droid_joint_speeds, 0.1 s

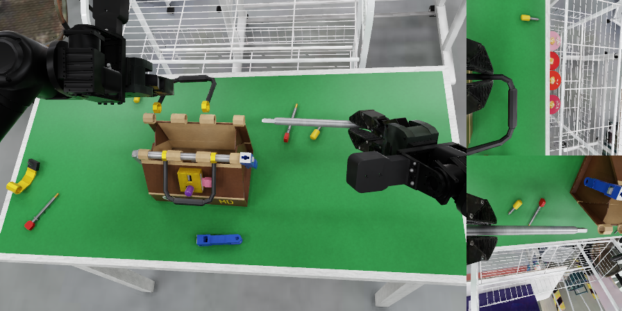R joints -65 -79 87 -108 -12 2 19, 538 -264 198, 62 49 -61, 71 -3 70, 14. L joints -67 28 -57 -77 134 51 78, 591 97 232, 41 -9 -91, -2 -100 9, 8. Camera 157 -198 915, 40 19 -90, 10 -98 -16

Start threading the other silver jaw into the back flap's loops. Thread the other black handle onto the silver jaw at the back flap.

[0.00, 0.04, 0.00, -0.05, -0.01, 0.09, -0.04, 1.00, 0.03, -0.01, -0.01, 0.01, -0.09, -0.03, -0.05, 1.00]
